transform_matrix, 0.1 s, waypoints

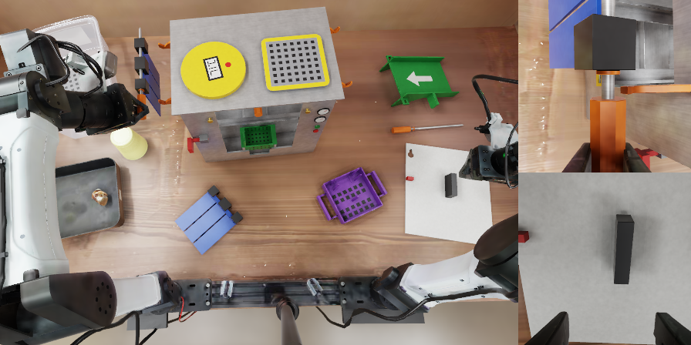R 254 -459 125, 3 2 -100, -14 -99 -2, 44. L 358 263 261, 43 -37 -82, 5 -90 43, 15. Camera 64 30 783, 30 0 -96, -2 -100 -1
right matrix: 0.990 -0.142 0.028 0.254 -0.142 -0.990 0.016 -0.459 0.026 -0.020 -0.999 0.125; gripper: 0.044
left matrix: 0.900 0.046 0.434 0.358 0.226 -0.900 -0.372 0.263 0.374 0.433 -0.820 0.261; gripper: 0.015

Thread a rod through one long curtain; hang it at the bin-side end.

right matrix: 0.983 -0.185 0.001 0.254 -0.185 -0.983 -0.005 -0.471 0.002 0.005 -1.000 0.126
left matrix: 0.898 0.036 0.438 0.358 0.217 -0.903 -0.372 0.263 0.382 0.429 -0.818 0.261; gripper: 0.000
